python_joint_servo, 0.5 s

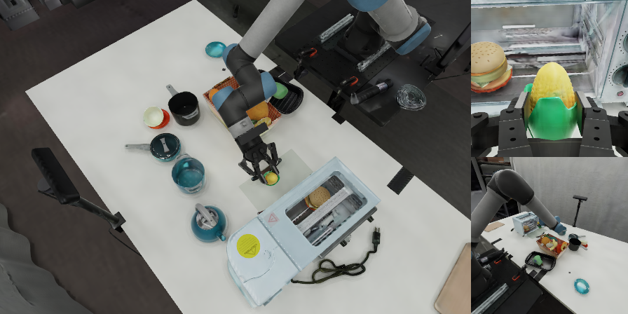R joints -195 -42 91 -123 -29 -107, 708 170 139, 11 88 -46, 99 -13 -1, 36. Camera 1043 380 1018, -30 -33 -89, -74 67 0
arm.servo_j([-3.408, -0.741, 1.587, -2.153, -0.498, -1.864])
arm.gripper.move(0.036)

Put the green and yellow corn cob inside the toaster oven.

arm.servo_j([-3.398, -0.731, 1.585, -2.154, -0.489, -1.872])
arm.gripper.move(0.001)
